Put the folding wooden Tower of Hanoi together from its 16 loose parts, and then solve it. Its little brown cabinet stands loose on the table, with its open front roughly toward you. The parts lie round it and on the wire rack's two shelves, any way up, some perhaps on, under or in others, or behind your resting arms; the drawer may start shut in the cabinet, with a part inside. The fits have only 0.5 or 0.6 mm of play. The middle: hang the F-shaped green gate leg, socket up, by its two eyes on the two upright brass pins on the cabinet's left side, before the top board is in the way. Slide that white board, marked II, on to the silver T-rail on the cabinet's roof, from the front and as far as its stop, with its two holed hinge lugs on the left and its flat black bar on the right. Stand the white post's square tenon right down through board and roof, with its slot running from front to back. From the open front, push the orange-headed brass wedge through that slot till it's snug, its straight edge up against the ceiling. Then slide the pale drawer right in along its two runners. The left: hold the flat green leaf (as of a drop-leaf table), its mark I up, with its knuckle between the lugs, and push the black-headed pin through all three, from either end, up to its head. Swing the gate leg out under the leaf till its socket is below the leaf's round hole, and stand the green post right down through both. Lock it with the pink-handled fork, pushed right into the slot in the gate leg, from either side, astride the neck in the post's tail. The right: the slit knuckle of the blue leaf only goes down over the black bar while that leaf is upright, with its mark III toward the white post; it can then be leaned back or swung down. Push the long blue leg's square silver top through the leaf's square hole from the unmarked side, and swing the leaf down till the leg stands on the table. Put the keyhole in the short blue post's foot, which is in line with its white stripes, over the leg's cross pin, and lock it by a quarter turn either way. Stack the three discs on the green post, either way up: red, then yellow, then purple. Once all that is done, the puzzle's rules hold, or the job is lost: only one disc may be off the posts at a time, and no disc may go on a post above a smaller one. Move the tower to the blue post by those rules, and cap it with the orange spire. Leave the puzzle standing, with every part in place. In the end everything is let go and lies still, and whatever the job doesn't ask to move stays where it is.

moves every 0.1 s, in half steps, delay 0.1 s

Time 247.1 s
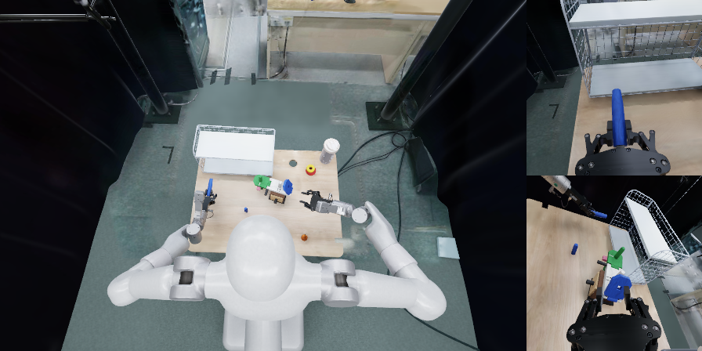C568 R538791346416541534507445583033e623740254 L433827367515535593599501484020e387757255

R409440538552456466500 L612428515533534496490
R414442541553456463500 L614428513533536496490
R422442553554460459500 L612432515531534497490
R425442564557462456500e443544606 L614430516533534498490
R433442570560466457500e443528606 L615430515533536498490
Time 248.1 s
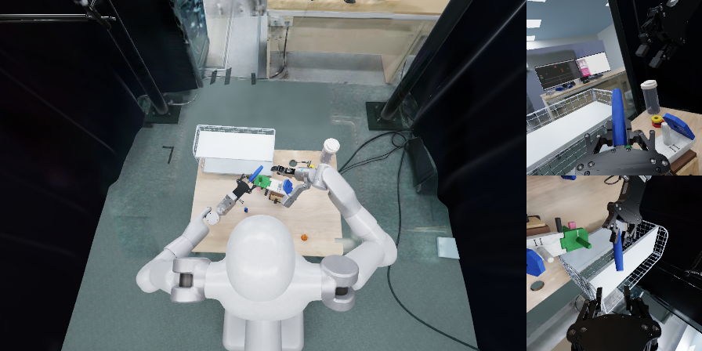C568 R511774371438568539428431507033e605755290 L491792373571483569571522433020e402772267

R488504508 L544462512516514500490
R493500501e505486506 L528476511506504500490
Re510486505 L511488504e509506498
L506494500e506506495
hold
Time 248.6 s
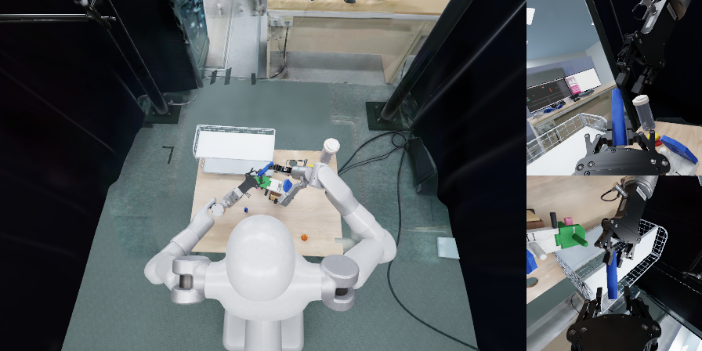C568 R509774372438568540428431505033e604754292 L498786374575478563566527430020e406773273

hold
hold
R491510505
R483520511502502499500
R475530516
R469534516
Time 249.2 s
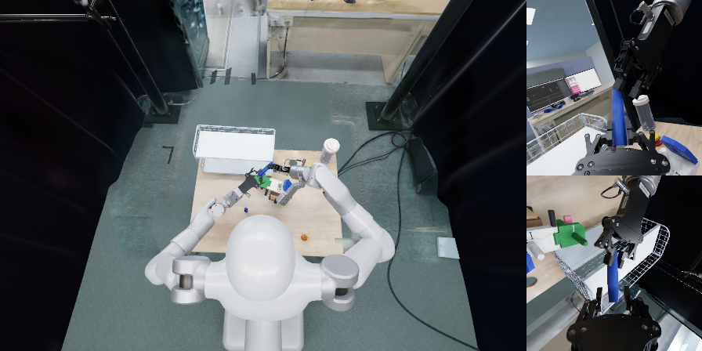C568 R507777374439568541427432505033e602755293 L498786374575478563566527430020e406774273

R472530513
R477524509
R484516506
R488512505
R494506502500500500468
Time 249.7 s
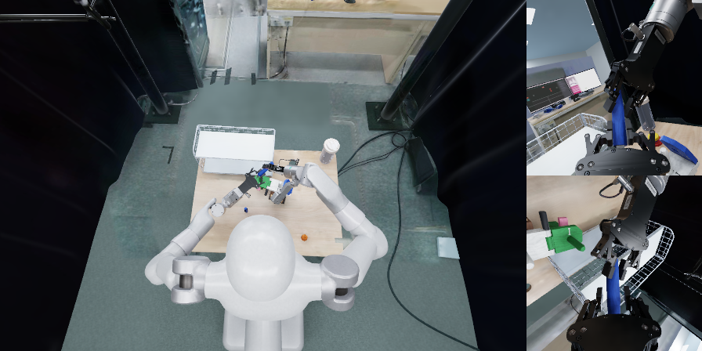C568 R502783377439568541427432506033e598758295 L498787374575478563567527430020e406774273

R497502500499500498468
R499500498502500499480
R497500500500500500482
R499500498500500500482
R499500498500500500482
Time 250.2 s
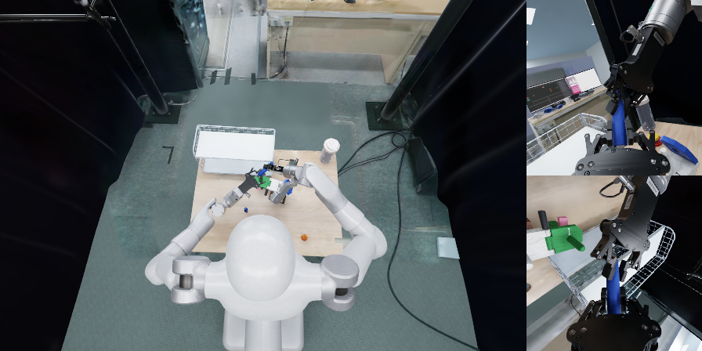C568 R502783377440568541427432506020e597758296 L498786375575478563567527430020e406774273

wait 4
L500500500500500500514
L500500500500500500513
L500500500500500500511
hold
hold
hold
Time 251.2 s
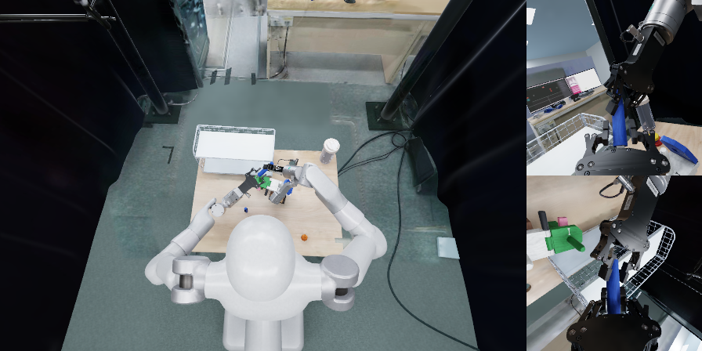C568 R502783377440568541427432505020e597758296 L498786375575478563567527430031e405773272

hold
L495500497
L489502491
L475506480
L464510470
R512498487 L453514464
R525494474 L447514459497500500500
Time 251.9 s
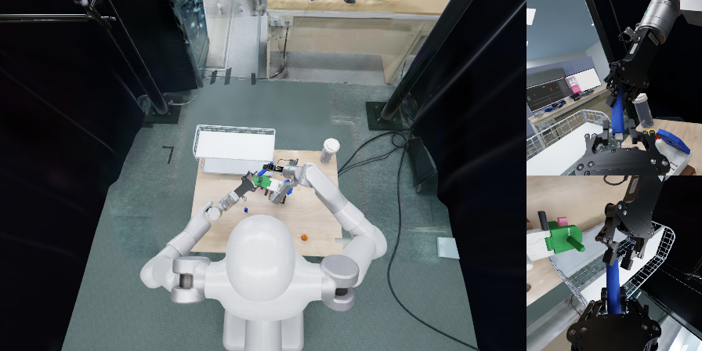C568 R503782375439568541427432505020e601757292 L490789368575478563566527430031e399768267

R558502448481514506490 L442528457478496511500
R582512427464528510490 L444542456460494521500
R604530427458544512490 L447556456453494525500
R609544434455554512490 L448568460448494526500e447434466
R608556450461558510490 L452568465451494526500e461444476
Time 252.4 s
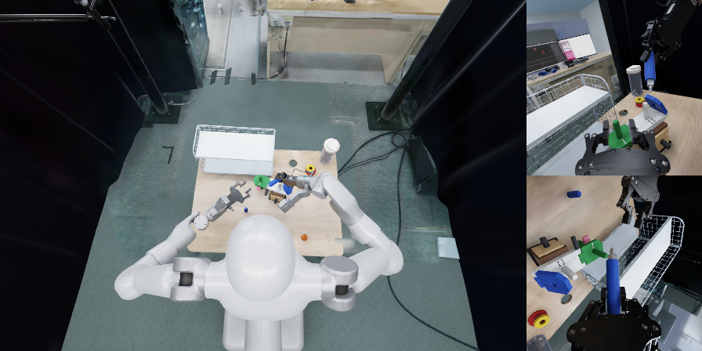C568 R521786361443573537442432545020e611755279 L477802359572514568567513427031e387757260

R601558467471560506490 L456562467454494523500
R592556482483560501490 L467542473463496518500
R586554490489558499490 L473524481472498516500
R577554500497556497490 L481504487482498510500
R567556508503554495490 L486490493491498505500
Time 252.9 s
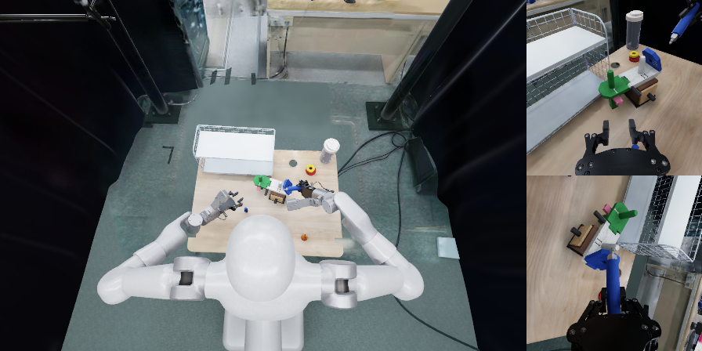C568 R544798359465577554479437575020e618751263 L469812353564545561569501427031e381747258

R537560510502536496490 L495492497
R512564514500522497490
R499548514500510500490
R487530509
R492512506e487518500
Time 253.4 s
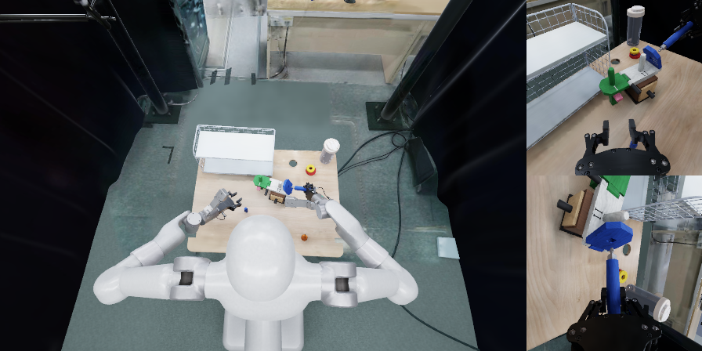C568 R549811362478577560492437577020e615756260 L468811352564547561569500428031e379745258

R497502503e492512497
hold
hold
hold
hold
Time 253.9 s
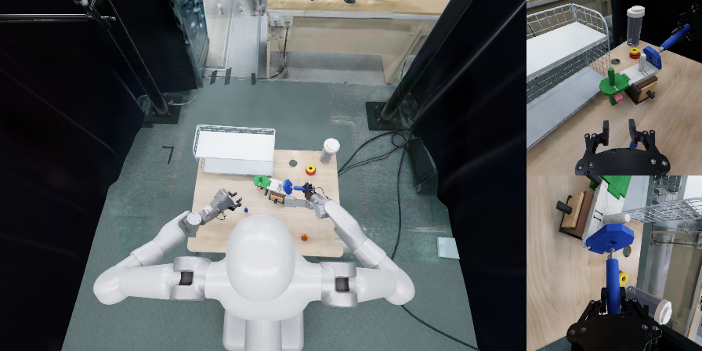C568 R548811362478577560492437577020e614758260 L468811352564547561569500428031e379745258

R497500503
R494502505500498500490
R492502506501496502490
R494502505501496502490
R494504505500496503490
R494502505
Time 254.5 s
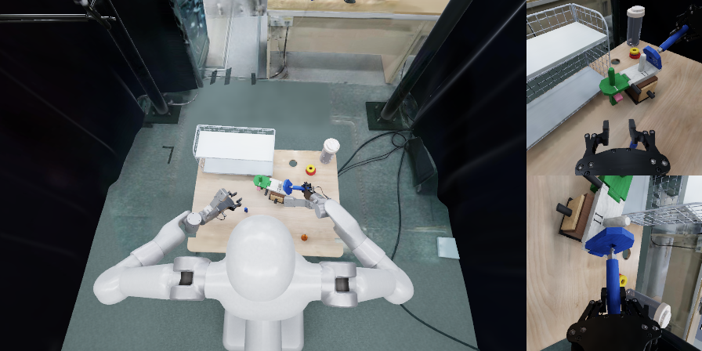C568 R547812363475576560490437577020e613759260 L468811352564547561569500428031e379745258

R494502505
R493502504
R493504504
R493502504
R493502504
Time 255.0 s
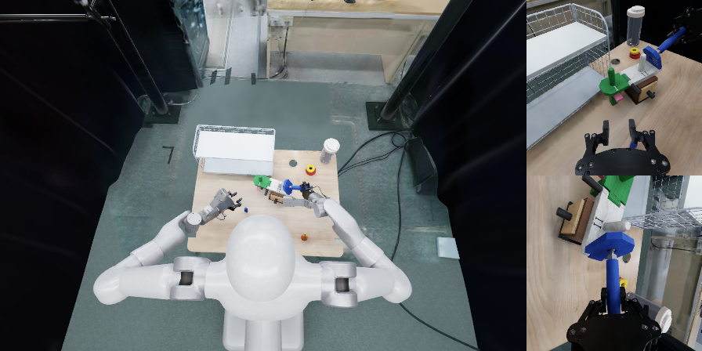C568 R545813364475576560490437577020e612760261 L468811352564547561569500428031e379745258

R490502503
R490502503
R491502505
R491502505
R491502505
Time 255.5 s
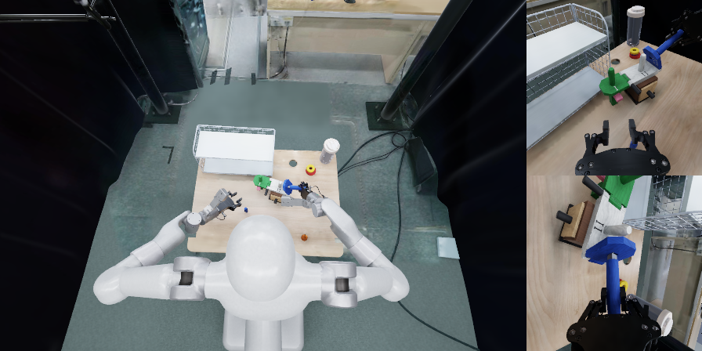C568 R544814364475576560490437577020e611761262 L468811352564547561569500428031e379745258

R491502502
R491502502
R488502502
R488502502
R491502502
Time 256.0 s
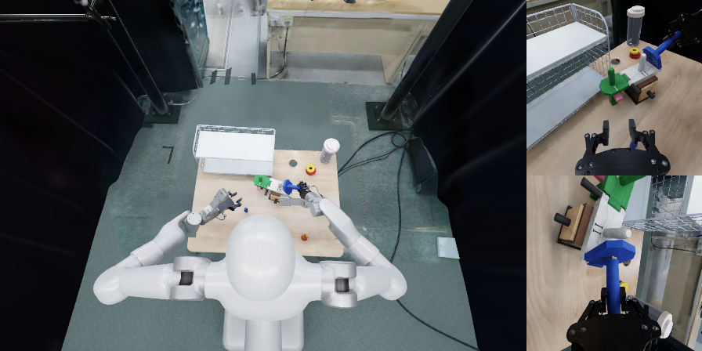C568 R542815365475576560491437577020e610762263 L468811352564547561569500428031e379745258

R493500501
R496498501
hold
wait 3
R500502497504502507509
R503506497505502515500
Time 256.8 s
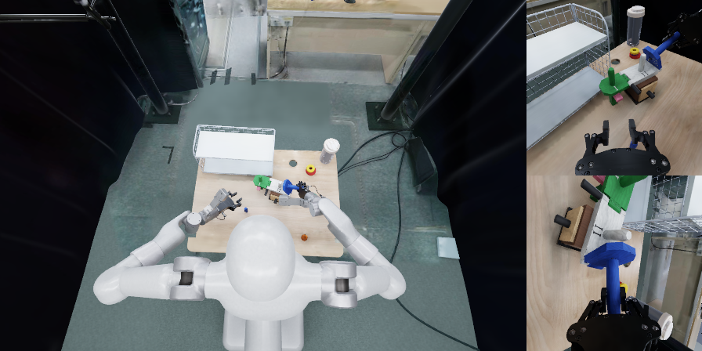C568 R541815365473575561492436576020e609763262 L468811352564547561569500428031e379745258

R515516493506510513500
R523520493509516511500
R522524492508520512500
R523526491506522513500
R523528491506524513500
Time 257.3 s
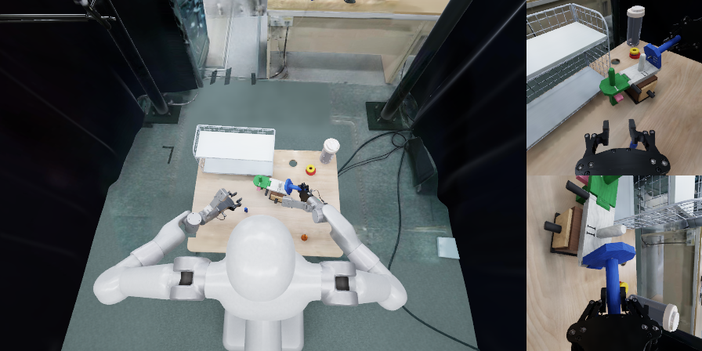C568 R544817365473566570510430570021e608765253 L468811352564547561569500428031e379745258

R524528488506524513500
R521532487502526514500
R521534490500526516500
R516536491500526518500
R518538490497528521500
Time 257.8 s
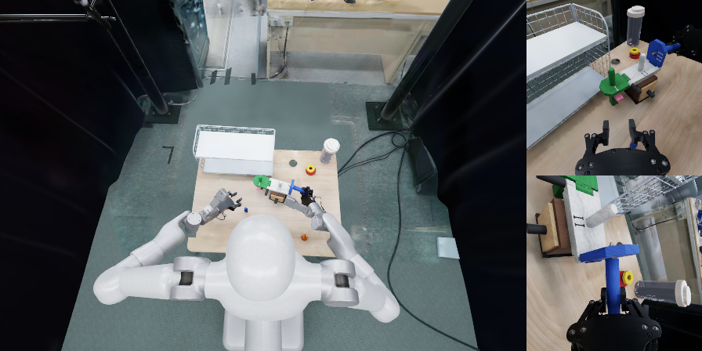C568 R549823364480559578535430562020e601770244 L468811352564547561569500428031e379745258

R513540491494528524500
R511542491494528524500
R506542492491528523500
R503542492488526526500
R499542496485524529500
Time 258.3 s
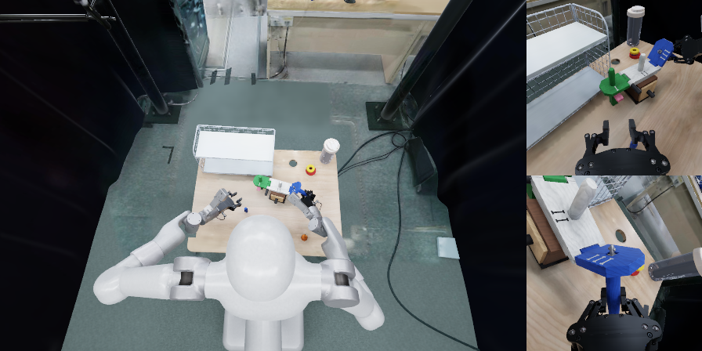C568 R551831363487560579564444553020e591776239 L468811352564547561569500428031e379745258

R497544497484522527500
R492540499482520526500
R488536502482516526500e456520506
R484530503503506537500
R483528504523498549500
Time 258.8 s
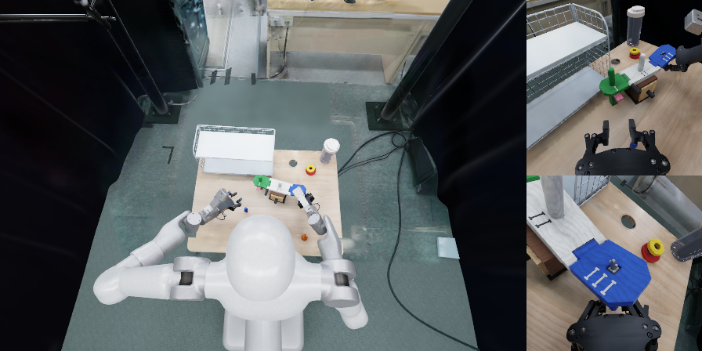C568 R548839365479562576582469547020e581781238 L468811352564547561569500428031e379745258

R492536494522496544500
R495532494520498538500
R493526498519498534500
R492524499519498531500
R493520504514500525500
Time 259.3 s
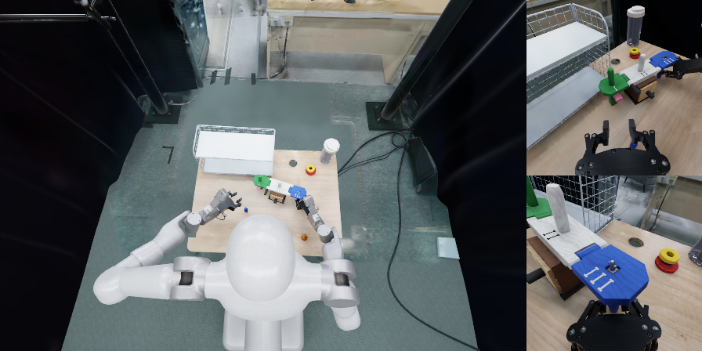C568 R545844365459532585588491546020e576782238 L468811352564547561569500428031e379745258

R494518502506502519500
R494512502502500514500
R494512500501500510500
R499512498
R499512496
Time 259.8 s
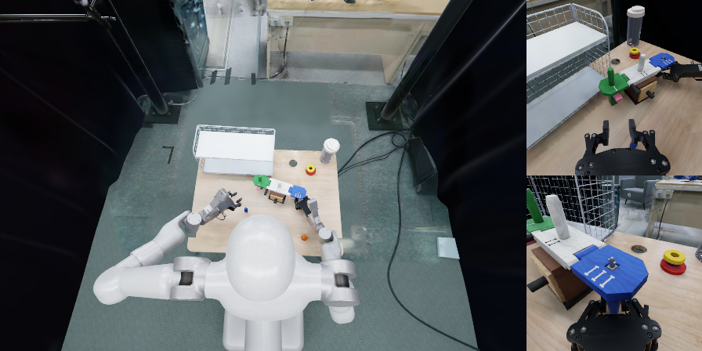C568 R543845366456523587589499545020e573784242 L468811352564547561569500428031e379745258

R500510494
R500510494
R500510494
R500510494
R500510494
R500510494
R500510494497498500517
R500510494497498500517
R502502499500500500512
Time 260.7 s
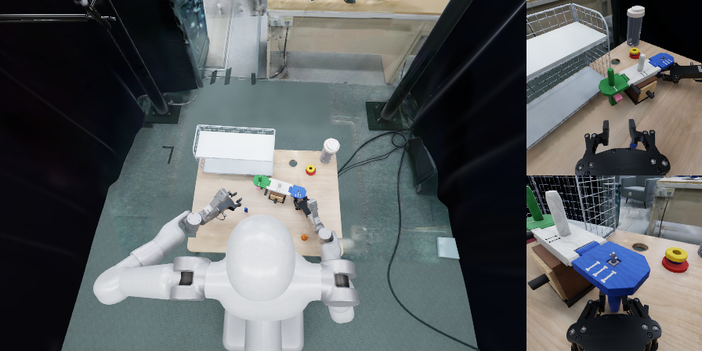C568 R543847365456524586589500546035e573784243 L468811352564547561569500428031e379744258

hold
hold
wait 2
R505498493 L485490497
R508496488 L468480493
R518494469 L445470494
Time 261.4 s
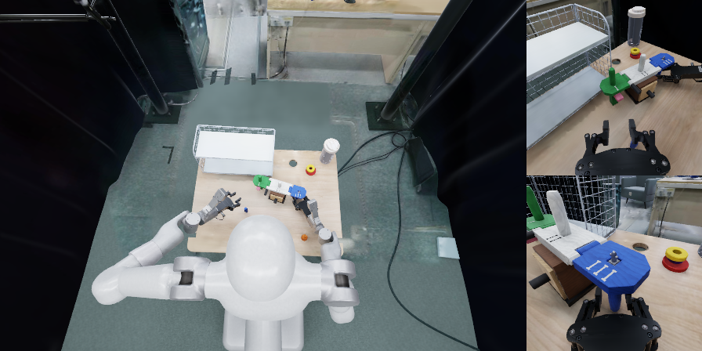C568 R544846365456524586589500546036e574783240 L465809352563547561570500428031e378740258

R525490452 L432464495
R515480437497494497500 L448476494
R500468429496488495500 L472488489
R450460432492468491500 L492496491
R404460437488450486500 L499498496
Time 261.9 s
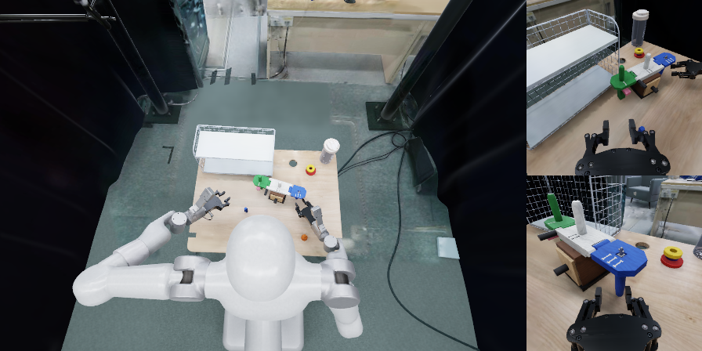C568 R542840351448528580584499555036e580779233 L454804350563547561569500428031e374728258

R377462455490440485500
R371472466490440485500
R367480482491442484500e504520570
R364486492493444485500e484530590
R363498506494450490500
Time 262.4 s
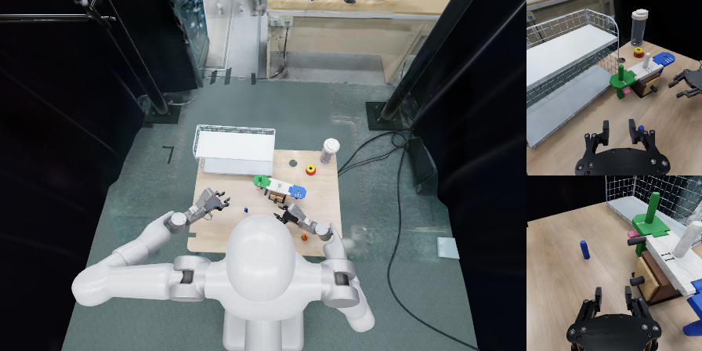C568 R509835340420544540544499590036e584779241 L455804350564547561569500428031e374727258

R369510512494454490500
R392520518496470493500
R414522526500486497500
R445522515
R464514510
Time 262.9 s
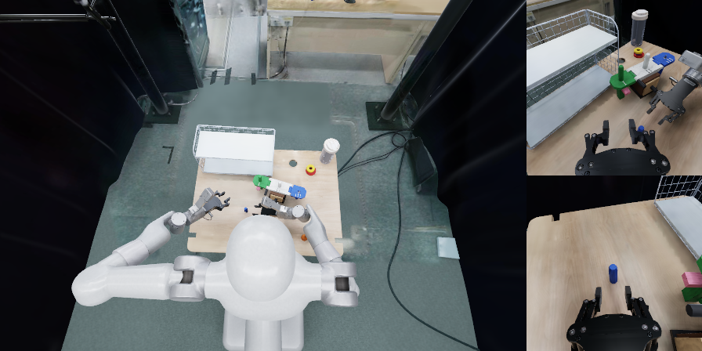C568 R485841343415550519522501598036e576784260 L455804350564547561569500428031e374727258

R485508505
R494502502
hold
hold
hold
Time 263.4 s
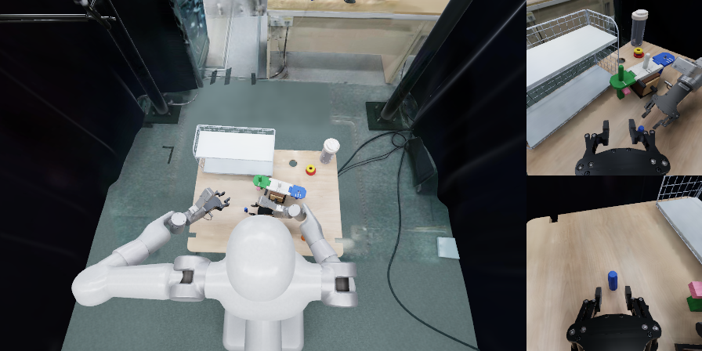C568 R483842344415550519522500598036e572785263 L455804350564547561569500428031e374727258

hold
R488506502
R480512504
R468516506
R462518508
R465516509
R471512506
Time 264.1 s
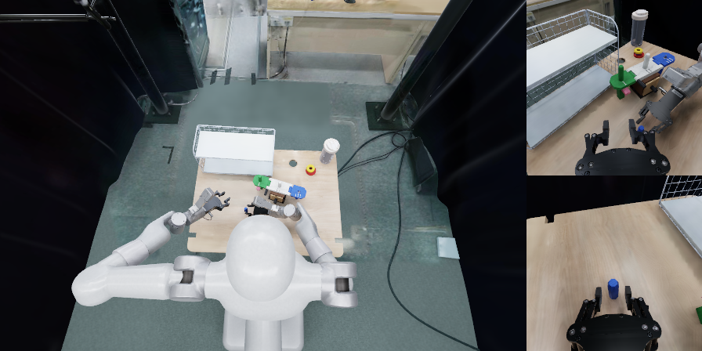C568 R476847345416550519522500598036e568785265 L455804350564547561569500428031e374727258

R483508504
R488504502
R496502501500500500464
R497502500500500500464
R500502500500500500477
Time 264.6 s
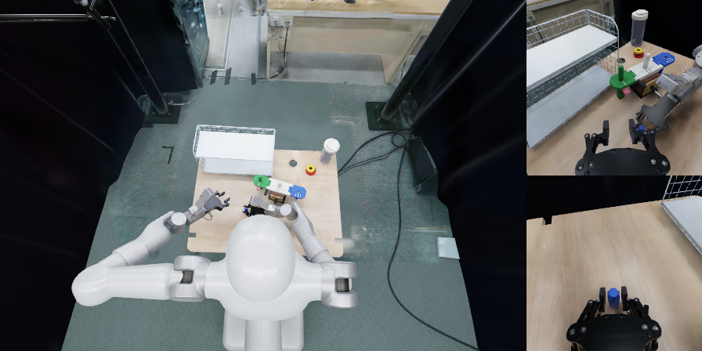C568 R473848346415550519522500598016e565785267 L455804350564547561569500428031e374727258

R500500500500500500485
R500500500500500500485
R500500500500500500485
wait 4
R500494500
R500486500
R502468499
R503454497
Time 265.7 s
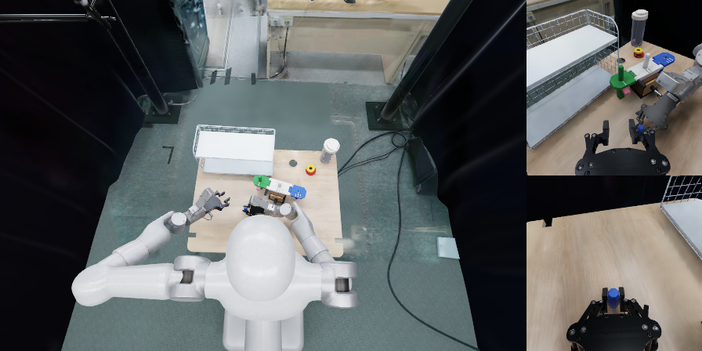C568 R473844346415550519522500598016e567785266 L455804350564547561569500428031e374727258

R530444485499496498490
R556442470496492498490
R580428471493484498490
R587412473492478499490
R592402490490474498490
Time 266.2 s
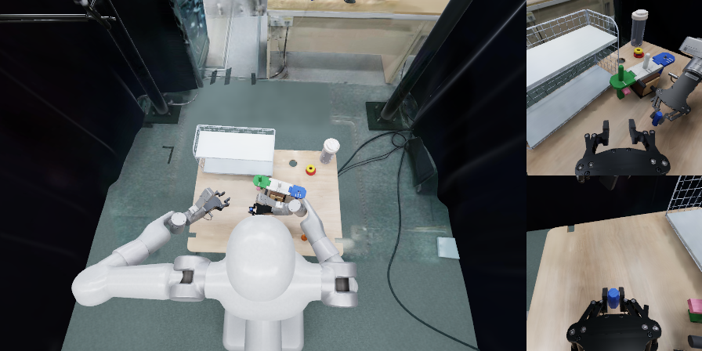C568 R486826339414550506510506599016e579782265 L455804350564547561569500428031e374727258

R594402496492472497490
R594406509490478503490e576450556
R595414513482486510490e573446548
R595438516472506516490
R585446520465524524490
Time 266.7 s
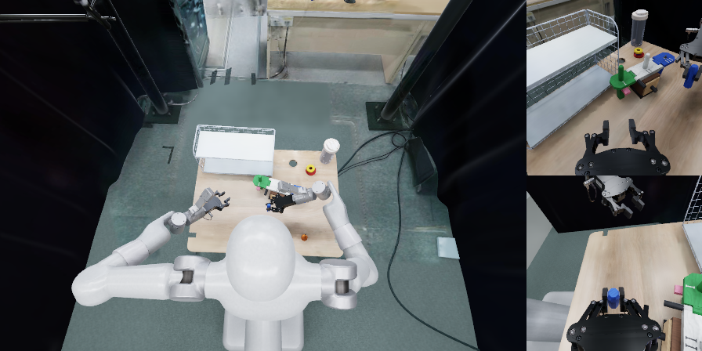C568 R508803339410541485495522597016e595773271 L455804350564547561569500428031e374727258

R583460514454540523490
R585464514446552517490e551474430
R574474510451552507490e551470425
R567490508456548495490
R552490508462544493490
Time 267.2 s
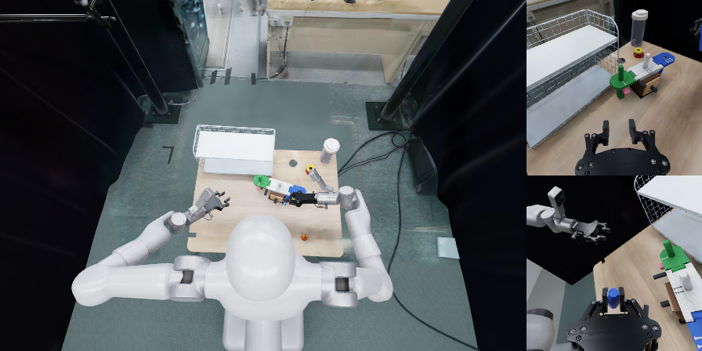C568 R526793345405528513528560575016e603769259 L455804350564547561569500428031e374727258

R545492506467540489490
R535492507474534488490
R528492508481530490490
R519494507485524492490e491506477
R512494505488518492490e498500486
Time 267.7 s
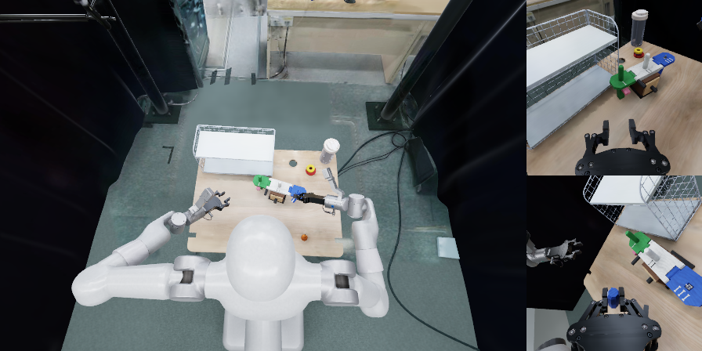C568 R535791348415541533553570547016e601771248 L455804350564547561569500428031e374727258

R517500504490514488490
R514496507492514491490
R509494508495514491490
R511500507495512488490
R512500505495512488490
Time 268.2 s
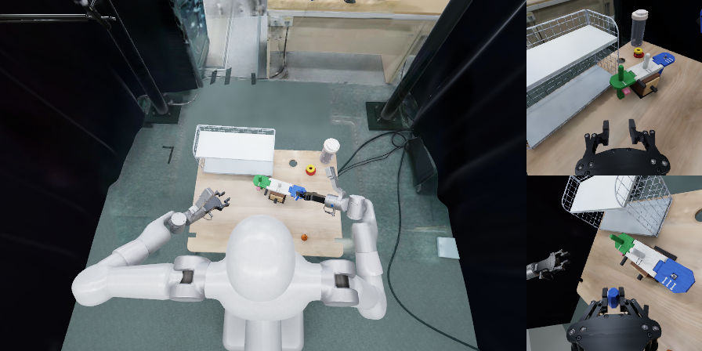C568 R539791350425552540565567534016e600771247 L455804350564547561569500428031e374727258

R511500507494512490490
R511502507495512488490e510492499
R511502509498514486490e510492499
R509502508498514486490
R508502506498512486490
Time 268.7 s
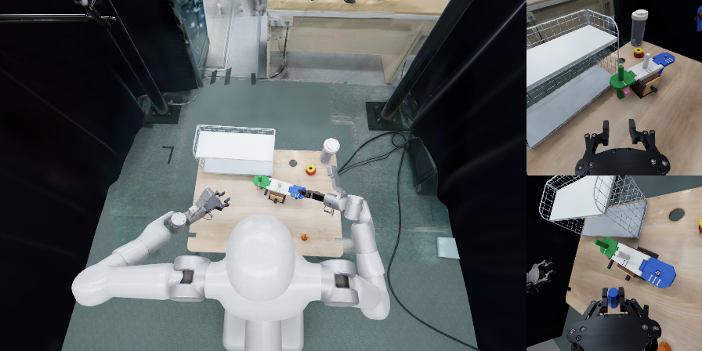C568 R543792353439563548578559521016e603769247 L455804350564547561569500428031e374727258

R506502513501516483490e525480505
R507504518505520478490e535470510
R513516518507524465490
R509518523512528461490
R497514521515524469490e479520513
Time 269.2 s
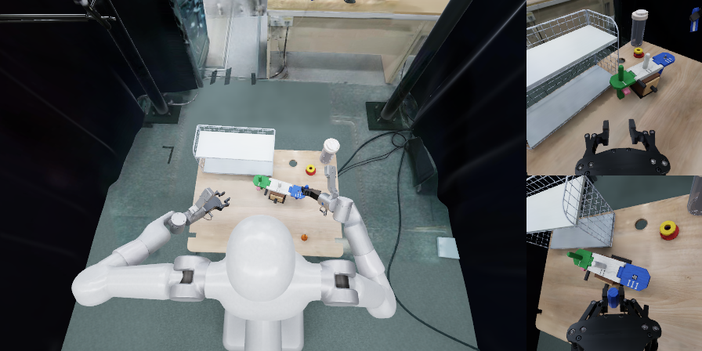C568 R547795358467572561593537506016e604769249 L455804350564547561569500428031e374727258

R490516516518520474490e477520507
R493522514516518476490
R488526510515518477490
R489528512515520477490
R488532510516520479490
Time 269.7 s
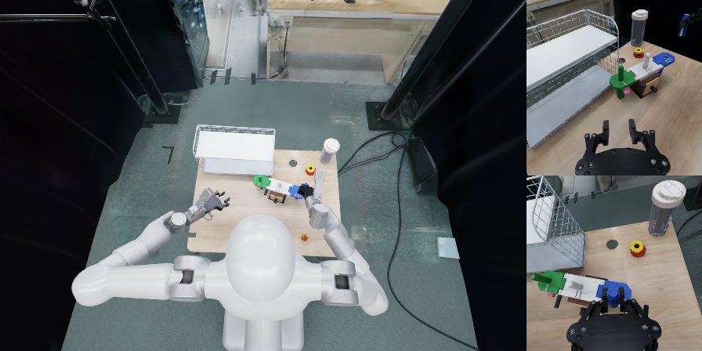C568 R547801363501564577599511489016e595775251 L455804350564547561569500428031e374727258

R489540512516520479490
R488548510516522479490
R486554512514518486490e437532494
R485560510510514494490e437528488
R490554501503510500490
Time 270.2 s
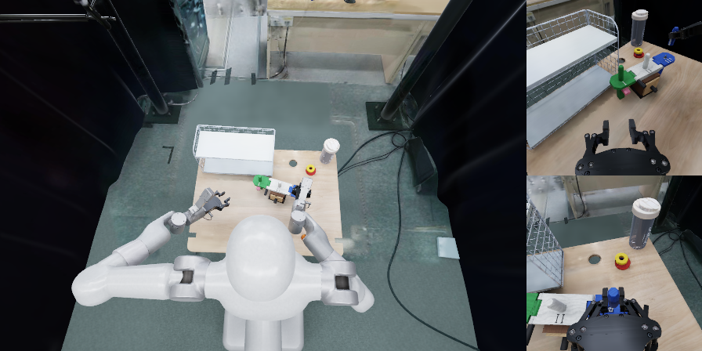C568 R546811367522551583597500474016e585781251 L455804350564547561569500428031e374727258

R492538499
R497516500
R499506498e489504493
Re489504493
hold
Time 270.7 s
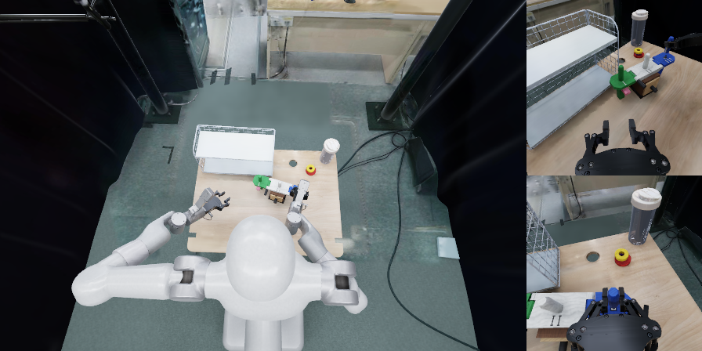C568 R545816367523552582596500473016e580783250 L455804350564547561569500428031e374727258

hold
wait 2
R500504500503502500490
R500506500
R499510496504500502490
R499506496
